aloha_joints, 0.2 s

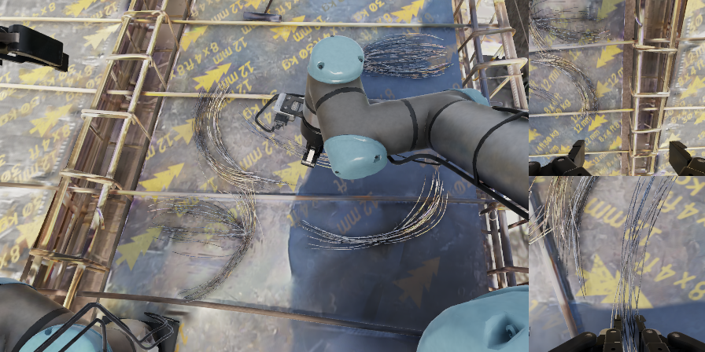R joints 107 -75 116 -134 -89 121, 454 -23 73, 4 3 -100, 97 -25 4, 16. L joints 72 -127 113 -102 -81 -15, 370 366 423, 46 2 -89, 1 100 3, 87. Camera 79 1 767, 41 10 -91, 13 -99 -6
[1.248, -2.209, 1.966, -1.781, -1.411, -0.264, 1.00, 1.866, -1.316, 2.031, -2.337, -1.556, 2.118, 0.19]

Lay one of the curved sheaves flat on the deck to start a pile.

[1.248, -2.209, 1.966, -1.781, -1.411, -0.264, 1.00, 1.866, -1.210, 2.038, -2.459, -1.551, 1.991, 0.00]
